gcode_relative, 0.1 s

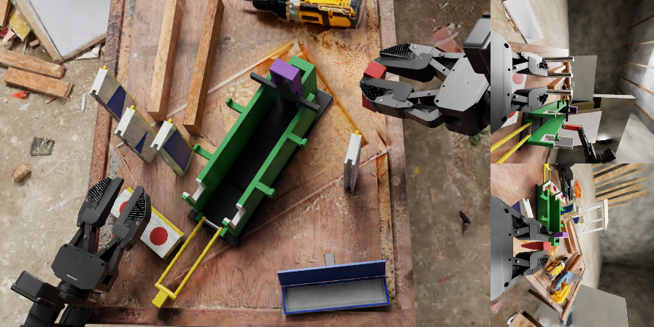R 469 -218 163, 70 57 -42, 63 -77 0, 22. L 469 183 66, 75 -66 -1, -66 -75 0, 28. Camera 141 -52 849, 36 5 -93, -29 -94 -17

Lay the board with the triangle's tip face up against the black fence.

T1 G91 G1 X0.0 Y0.0 Z0.0 A0.0 B0.0 C0.0 S5.7
T2 G91 G1 X4.6 Y1.1 Z-1.3 A-0.1 B0.0 C0.5 S27.7
